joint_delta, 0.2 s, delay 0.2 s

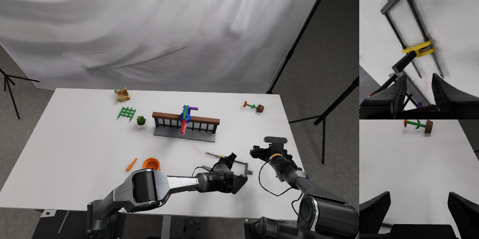R joints -27 82 -25 -30 -9 25, 325 -344 105, 72 -5 -69, -7 -100 -1, 87. L joints -73 127 -96 36 55 36, 232 -139 98, 55 -9 -83, -64 60 -49, 38. Camera -98 10 910, 57 4 -82, 6 -100 0

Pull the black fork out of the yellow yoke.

R501503499498501501499 L448524547713496655499
